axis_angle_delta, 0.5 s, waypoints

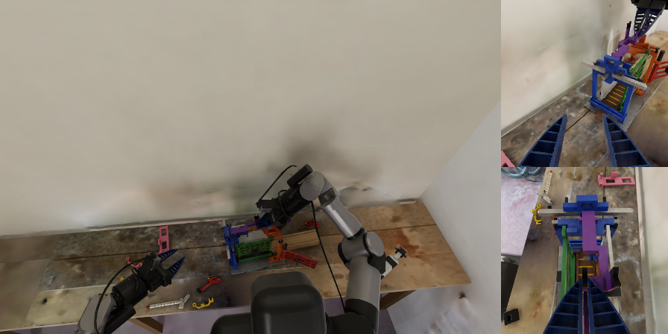R 426 -19 259, -7 66 -75, 99 11 0, 5. L 329 301 270, 67 -67 -32, -71 -71 0, 40. Camera -65 41 1203, 65 -4 -76, -9 -100 -3

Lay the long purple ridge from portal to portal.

right position: -0.2 0.7 0.2; rotation: 0.64 -0.76 0.04 0.1; gripper: 0.0
left position: 0.0 0.0 0.0; gripper: 4.0
